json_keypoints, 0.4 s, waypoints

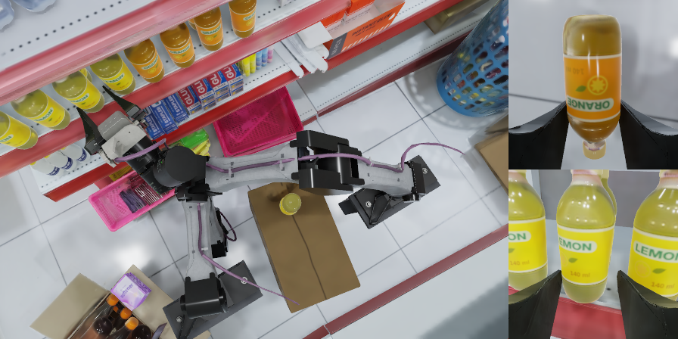R 421 238 722, 88 21 42, 22 -98 4, 55. L 172 242 43, 42 13 -90, 11 -99 -9, 46. Camera 78 109 1229, 18 -11 -98, -50 -87 0
{"right": {"points": [315.3, 212.3, 672.0, 413.1, 274.0, 721.2, 429.2, 201.3, 723.8]}, "left": {"points": [121.1, 226.1, 150.2, 175.4, 209.0, 39.6, 167.9, 274.3, 45.5]}}

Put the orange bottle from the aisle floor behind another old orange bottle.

{"right": {"points": [259.3, 135.6, 668.5, 344.7, 219.8, 706.6, 361.1, 153.9, 740.3]}, "left": {"points": [133.8, 221.1, 177.0, 190.2, 225.7, 70.8, 187.8, 245.5, 72.2]}}
